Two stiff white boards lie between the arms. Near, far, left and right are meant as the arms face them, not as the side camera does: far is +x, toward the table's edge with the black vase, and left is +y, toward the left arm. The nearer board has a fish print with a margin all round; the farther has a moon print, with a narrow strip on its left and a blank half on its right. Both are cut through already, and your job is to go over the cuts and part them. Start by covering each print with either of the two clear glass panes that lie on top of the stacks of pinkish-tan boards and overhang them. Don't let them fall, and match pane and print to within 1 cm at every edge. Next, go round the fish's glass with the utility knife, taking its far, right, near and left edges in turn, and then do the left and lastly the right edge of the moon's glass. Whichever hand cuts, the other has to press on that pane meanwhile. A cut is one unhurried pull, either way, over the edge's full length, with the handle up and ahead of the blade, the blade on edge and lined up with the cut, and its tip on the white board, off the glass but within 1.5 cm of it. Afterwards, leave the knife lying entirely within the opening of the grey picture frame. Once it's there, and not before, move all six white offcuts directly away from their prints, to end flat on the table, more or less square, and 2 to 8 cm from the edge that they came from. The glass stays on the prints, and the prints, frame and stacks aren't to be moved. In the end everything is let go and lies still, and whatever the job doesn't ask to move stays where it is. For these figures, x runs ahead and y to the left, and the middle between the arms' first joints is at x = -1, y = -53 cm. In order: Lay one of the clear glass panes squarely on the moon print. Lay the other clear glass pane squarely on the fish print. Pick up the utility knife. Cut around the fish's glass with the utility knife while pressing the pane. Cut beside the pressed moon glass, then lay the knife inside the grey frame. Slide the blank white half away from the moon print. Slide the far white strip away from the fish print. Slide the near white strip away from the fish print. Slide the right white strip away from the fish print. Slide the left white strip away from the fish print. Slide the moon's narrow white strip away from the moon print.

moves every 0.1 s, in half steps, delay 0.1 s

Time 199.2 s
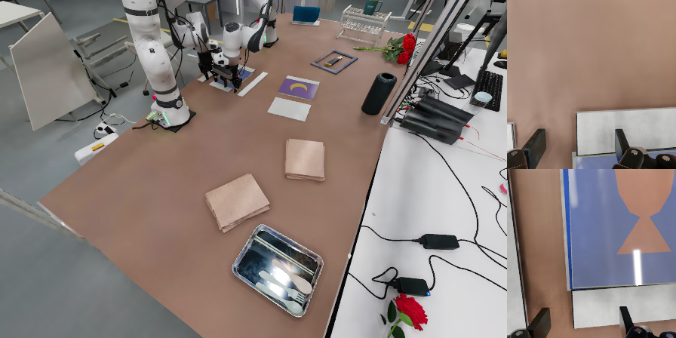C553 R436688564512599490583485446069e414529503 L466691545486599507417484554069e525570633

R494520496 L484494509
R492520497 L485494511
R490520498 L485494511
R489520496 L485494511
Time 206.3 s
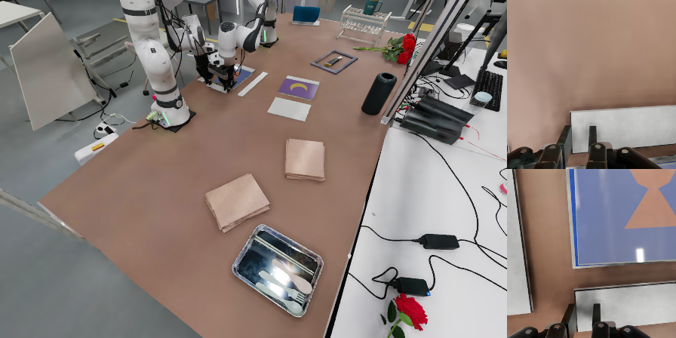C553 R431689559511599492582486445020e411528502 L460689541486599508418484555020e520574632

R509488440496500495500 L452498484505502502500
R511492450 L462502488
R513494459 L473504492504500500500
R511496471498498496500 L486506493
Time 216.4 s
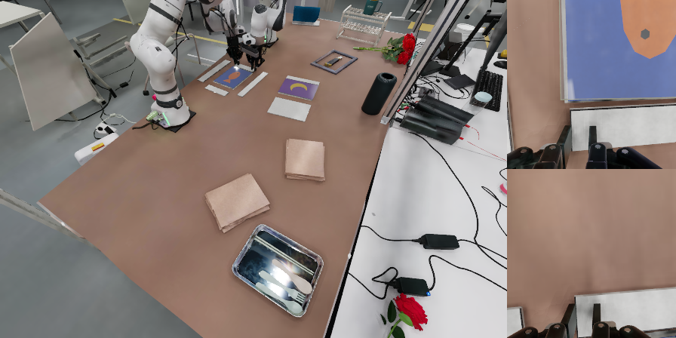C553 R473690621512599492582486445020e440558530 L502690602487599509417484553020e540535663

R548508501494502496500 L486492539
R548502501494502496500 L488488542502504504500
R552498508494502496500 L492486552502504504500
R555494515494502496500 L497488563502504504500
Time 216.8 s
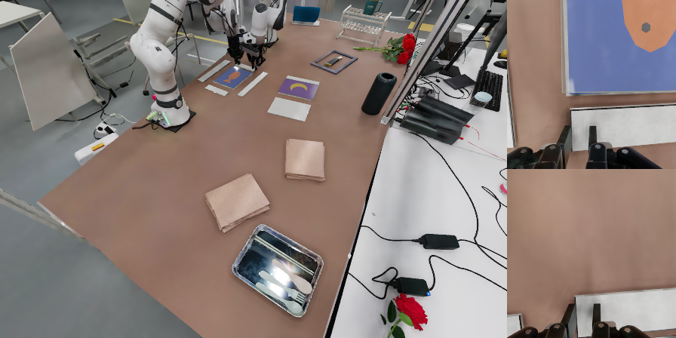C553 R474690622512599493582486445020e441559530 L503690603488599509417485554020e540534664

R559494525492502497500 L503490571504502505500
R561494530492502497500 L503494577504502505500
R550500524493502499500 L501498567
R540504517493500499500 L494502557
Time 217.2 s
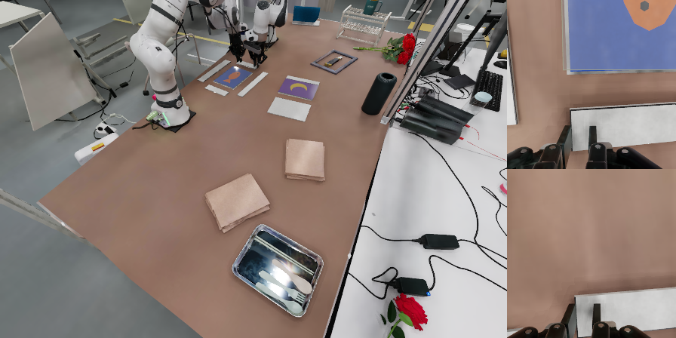C553 R477688627513599493582485445020e441561532 L506688607488599510417485554020e540532668

R521508513496500500500 L493502538500500504500
R506508513496498502500 L493502523498498505500
R500506511496500502514 L496500515496498506514
R499504512496500502514 L500496511495498504514
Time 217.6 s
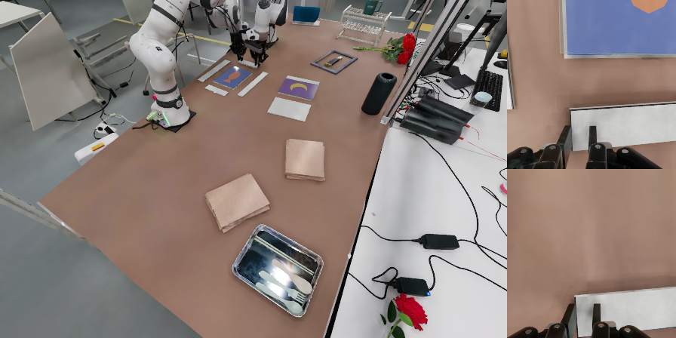C553 R478687629513599493583485446020e441563533 L508688610488599510417485554021e540530670

R497502512496500502527 L501494508495500504527
R490502522499498503515 L512492497495500504515
R483490525501498502513 L516480478493498503514
R483478525 L520470465493498503500
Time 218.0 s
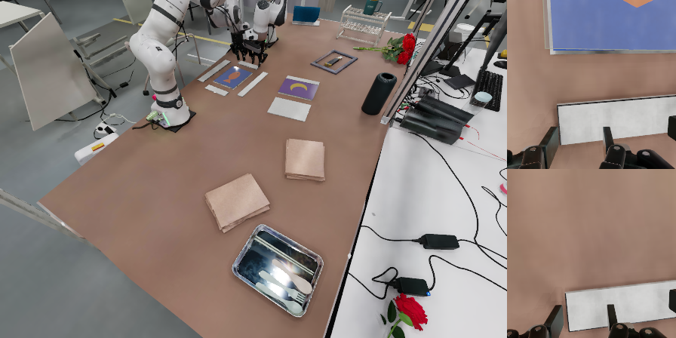C553 R480687628514599491582483446047e441563533 L506688613488599512417483554047e540530670

R514468503501498506507 L562462442492494506507
R547458477500496509507 L602454425492492506506
R585462450501494513516 L649458411494488507514
R612472431504492514509 L672464405494486507508
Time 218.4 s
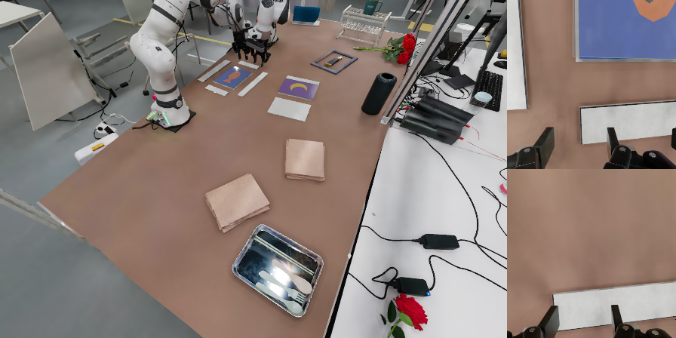C553 R486684625514599490583483447054e443562531 L512685606486598510417483552055e542530672

R621484423505492515518 L679476404494486507516
R619496422506492515510 L674488404495486509508
R613502429507492512517 L665500404495488509515
R612504438511490510509 L664512400496490511508
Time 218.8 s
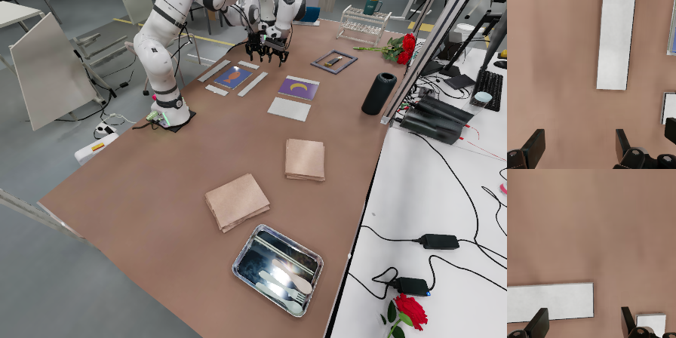C553 R509682608511599490586486450072e450561522 L538680594485599507413484546071e549531673

R614508446512490508513 L667520399497492508515
R619512452514490507506 L674526398497492503508
R627514456515490504507 L677528396498492501510
R632518458515488504500 L680530397497494499500
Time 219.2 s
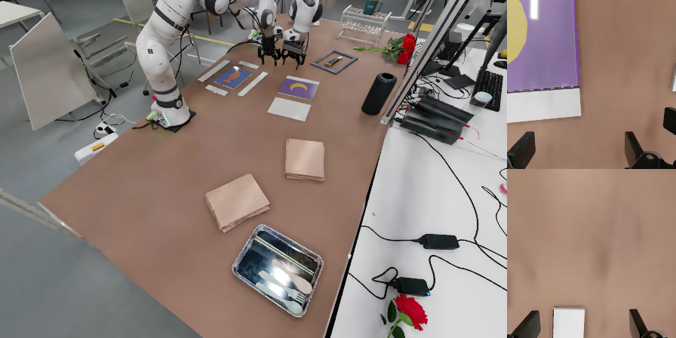C553 R530681592510599492588487455086e457562513 L561679582484599505410484541086e559537669

R638518457516488502500 L681528399498498496500
R640518456515488500500 L683528398499500492500
R614524476515490500500 L659534413499500492500
R589530494513494499500 L631538425499502492500
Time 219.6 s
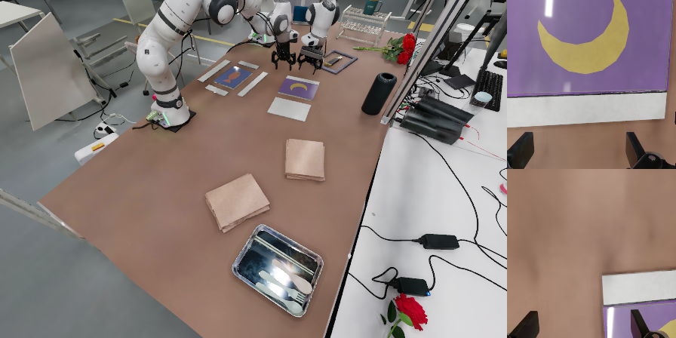C553 R551681578511599495591488460088e463567507 L586681569487599504408486538088e569547663

R548538520512496501500 L587546449
R521542539510498502500 L556548469
R506542548510498502500 L537548484
R501542548507498501500 L531544491
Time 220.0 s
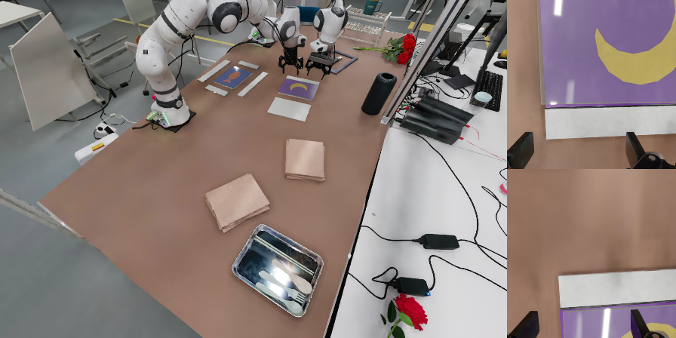C553 R560685573512599498591488461088e467572504 L595685562489599505408488537088e573555657

R500534546507498501500 L533536495
R501528543506498499500 L534530494
R504520540 L534522492
R505514537 L534518492
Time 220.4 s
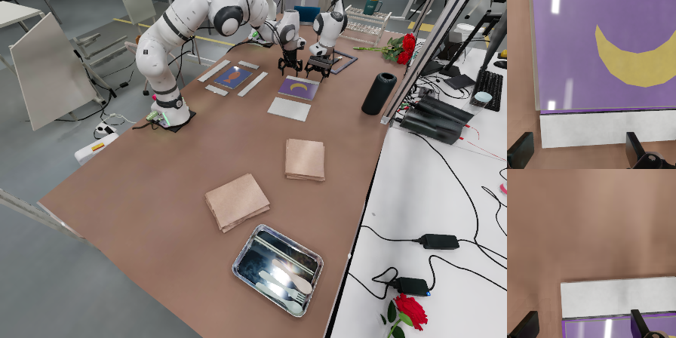C553 R559689574511599499592489461088e468574505 L595689563489599506408487537088e573558656

R505512537 L534516492
R505510537 L534514492
R504510533 L534514492
R501510523 L534514492
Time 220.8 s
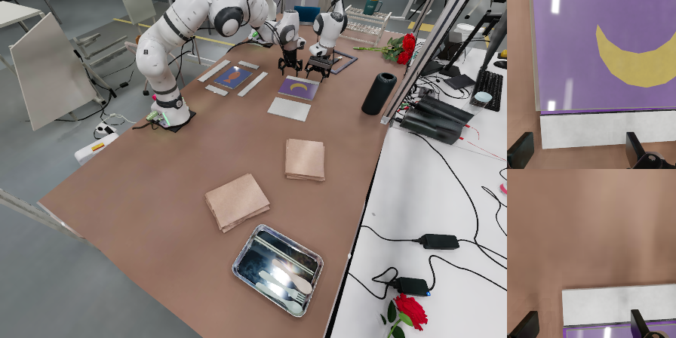C553 R560689576512599500592489462088e468576506 L596689563489599506408488537088e574558656

R501508513 L527514492
L516512493
L507508495
R498496496 L501502497
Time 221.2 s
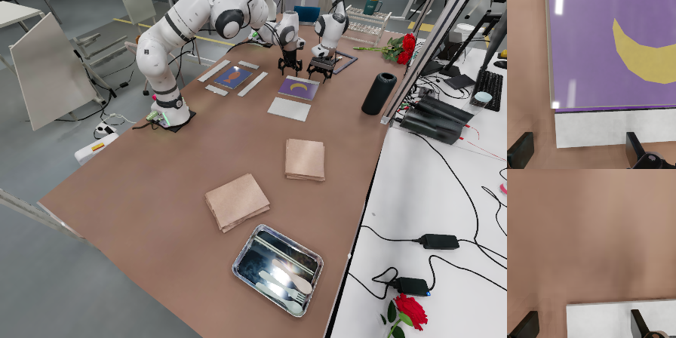C553 R560691579512599501592489462088e468578507 L599691562490599504408489539088e575560655

R497494497
R495496498 L500494500
R495496498 L498496501
R495496498 L499496503
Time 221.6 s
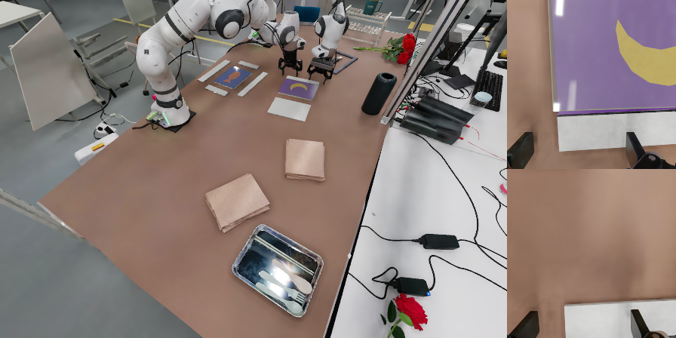C553 R560691579512599501592489462088e468578507 L600691561490599504408489539088e575560655

R495496498 L497496503
R495496498 L497496503
R495496498 L497496503
R495496498 L497496503
R495496498 L497496503
R495496498 L497498503
R495496498 L498498505
R494496496 L500498504
R496498495 L500498504
R496500495 L500498504
R496500495 L500498504
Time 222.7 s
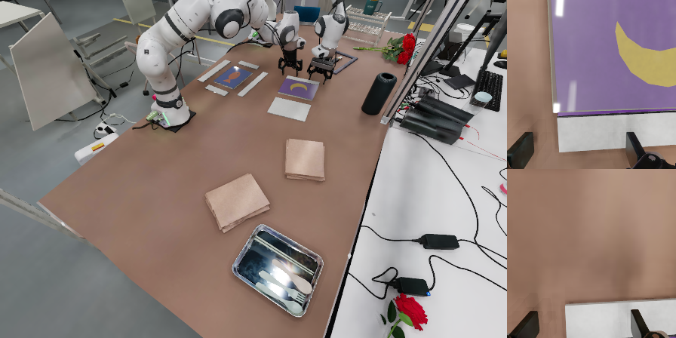C553 R560690579512599501592489462088e468578507 L599691561490599504409489539088e575560655

R497500497 L500498504
L500498504
L500498504
L500498504
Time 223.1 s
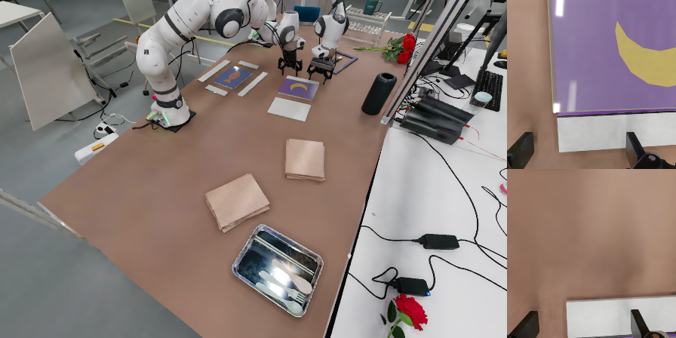C553 R560690578511599501592490462088e468577507 L599691561490599504409489539088e575560655

L500498504
hold
hold
hold
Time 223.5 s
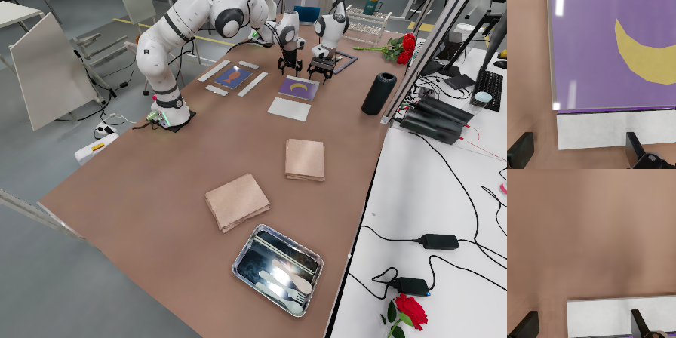C553 R559690578511599501592490462088e468577507 L600691562490599504408489539088e575560655

hold
hold
R503500501500500500460 L499500498500500500460
R503500501500500500460 L499500498500500500460
R503500501500500500460 L500500500500500500460
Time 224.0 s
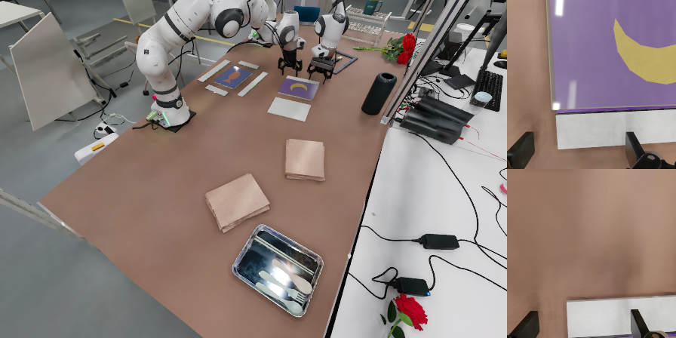C553 R559690578511599501592490462079e468577507 L599691562490599504409489539079e575560655

R503500501500500500464 L500500500500500500465
R501500502500500500479 L500500500500500500481
R503500501500500500488 L500500500500500500488
R504502498 L493506503
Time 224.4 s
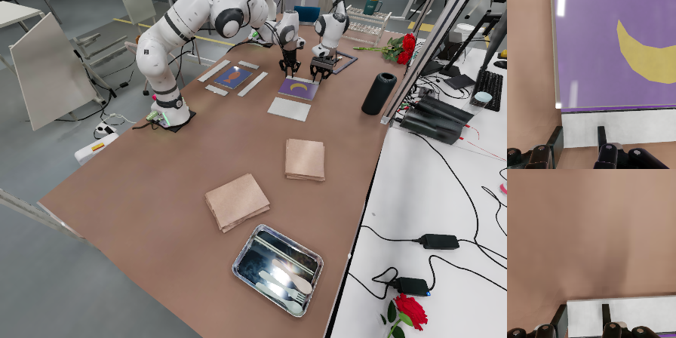C553 R559690579511599501592490462036e468577507 L600690561491600503408490539036e575560655

R505504496 L489508500
R505504496 L491506500
R505504496 L491506500
R505504496 L491506500
R505504496 L491506500
R505504496 L491506500
R505504496 L491506500
R505504496 L493506499
R505504496 L493506499
R505504496 L493506499
R505504496 L493506499
R505504496 L493506499
R505504496 L493506499
R505504496 L493506499
R505504496 L493506499
R508504494 L489506500
R509504492 L487508501503500503500
R518506486498502496500 L480510504
R525506478 L473512508505500507500
R530504478498504495500 L470512511505500507500
R534502478498504495500 L468514516505500507500
R537496484498504495500 L470510522505500507500
R539492489498504495500 L473508527505500507500
R541488495498504495500 L475502533505500507500
R544486500498504495500 L477496538505500507500
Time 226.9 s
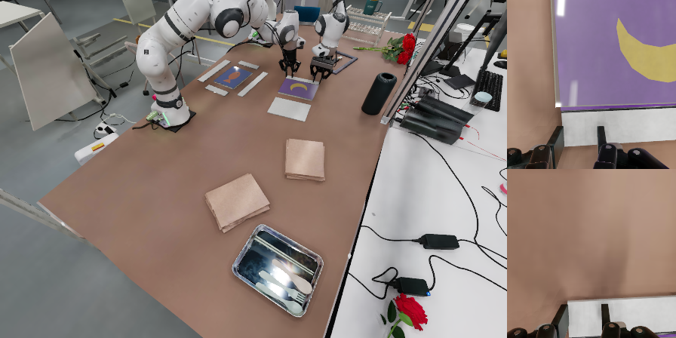C553 R559690579511599501592490462035e468577507 L600690562491600504409490539036e575559656

R549484511499504494500 L482494549505500507500
R552484523499504494500 L485490557505502507500
R556484532499502494500 L489490564505502507500
R558486538499502494500 L490488568505502507500
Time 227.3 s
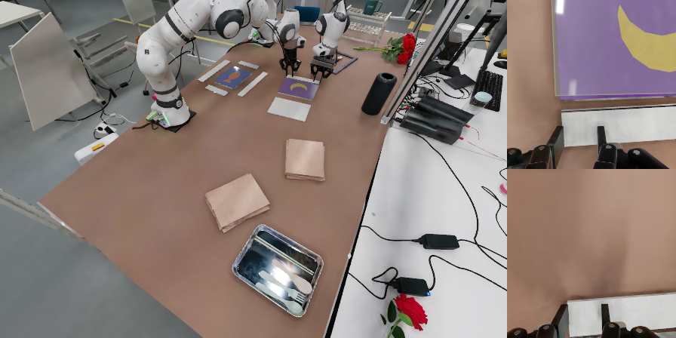C553 R560689581511599501592490461035e468579509 L602690565490599505408489538036e576558657

R561488541499502494500 L491486565502502505500
R561490539499504494500 L490486563502502505500
R552494530499502494500 L490486548
R542498521501502493500 L491486534499502503500
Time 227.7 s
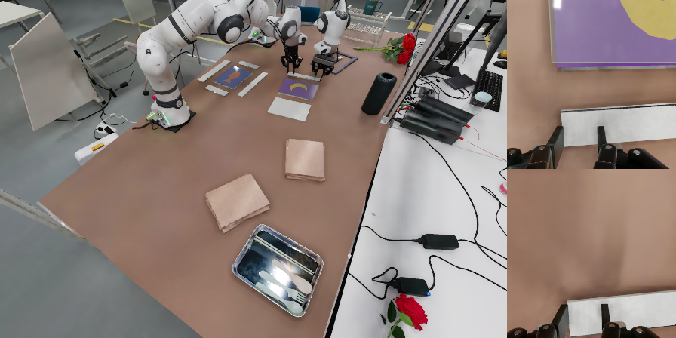C553 R562688588510599500592491462035e468585513 L604690572490599506408488538036e576556660

R527502517500500496500 L497484519496502502500
R515502513501500497500 L504482509494500501500
R510498513499500498515 L506480504496500500515
R506494513499500498515 L510478502496500500515
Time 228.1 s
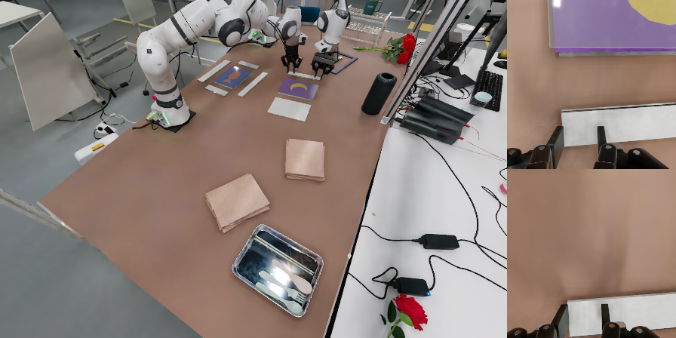C553 R563689590510599501592491462035e468589515 L605690575490599506408488538036e577555662

R504492514499500498527 L513478499496500500527
R496492517500500500515 L519476498496500500515
R493484518500500500512 L523464499495498498512
R493474518 L523454499
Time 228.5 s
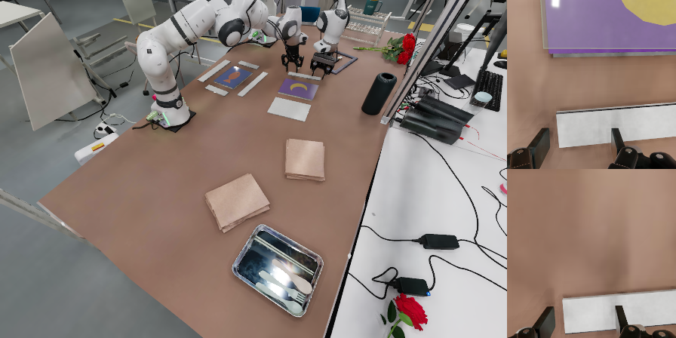C553 R564689590511599501592490462062e468589516 L604690575489599507409488538063e576554662

R486448517 L520428496
R476424515 L515406495
R433410505 L501392487
R387406495 L488386477
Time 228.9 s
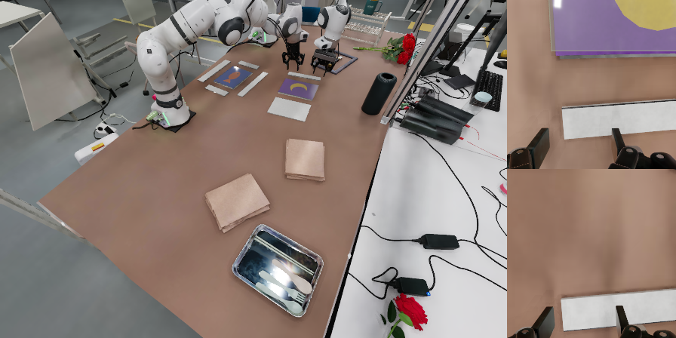C553 R565684591513599501592488462063e467586515 L604683574490599506408489538063e575551663

R334410481500502504506 L473386468496500502508
R299414465500502504506 L465390459496498502508
R280418450498504505509 L462394453496498502512
R269422441497504503500 L463396446496496500505
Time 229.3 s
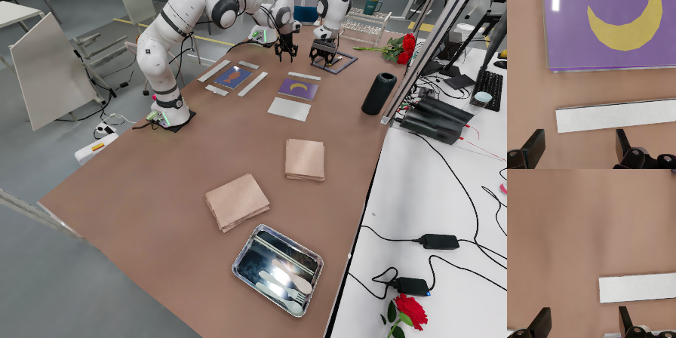C553 R550672592513599502592489463068e461567510 L598669570490599507409488540071e570546666

R270424439496504502506 L463396444496494500508
R275424439 L462396442496494500500
R282424440497504499506 L462394442496494500507
R288424440 L464394442496494500500
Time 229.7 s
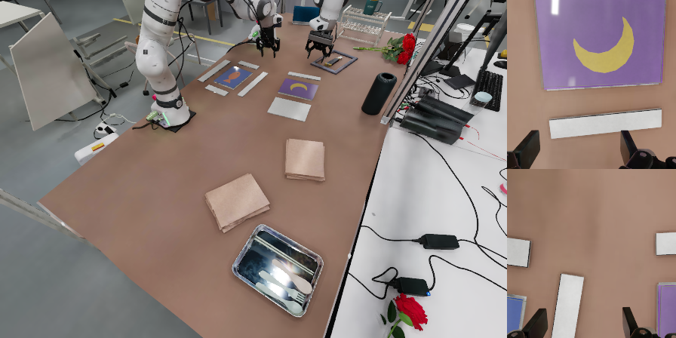C553 R521662587510599502593491464075e446545502 L590657564490599507409489540079e565543665

R295424441498506496506 L464396442495494502507
R300422441498506495500 L464398444495494502500
R303422440497504493506 L477416451495494502505
R310422439496502491500 L487432460495494502500
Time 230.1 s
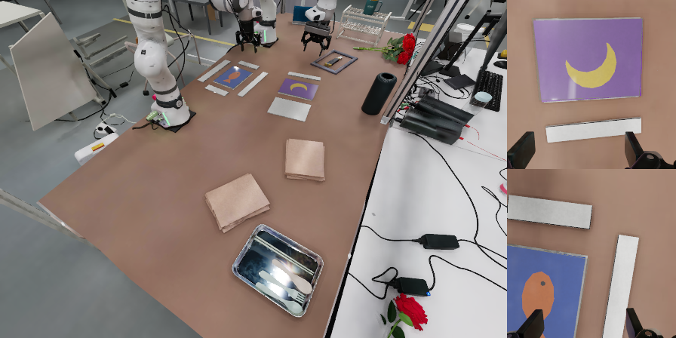C553 R491653582507600503592495462080e422531497 L582645557491599507409489540086e561541665

R322424438495500489506 L499454472495494502500
R330424437494500487500 L506468480495494504500
R364436448496500486500 L511474484495494504500
R395446461497500488500 L511476484495494504500
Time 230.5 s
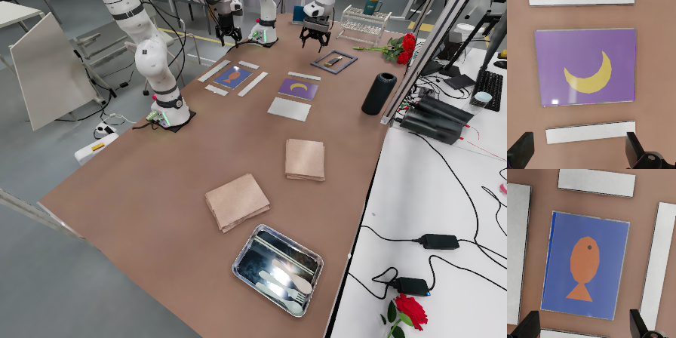C553 R465644576507600502592494462086e392525494 L579641555491599506409489540088e560541664

R439464470499500492500 L512476484495496502500
R468480481 L512476484495496502500
R484490489 L512480488
R488496497 L510488493
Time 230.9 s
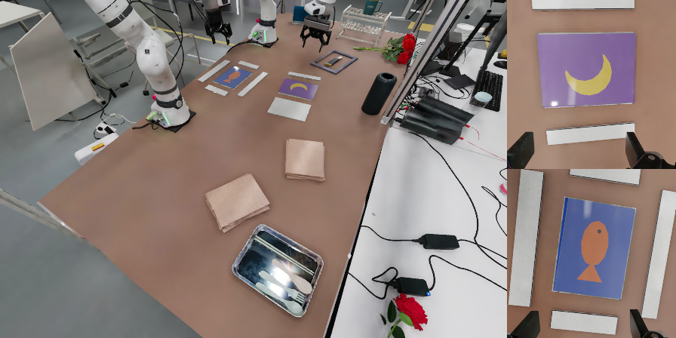C553 R457639572512599500592489462086e376527489 L580639553490599505409489539088e560541664

R487494501 L505494498
R484494503
R486494504
R490494502
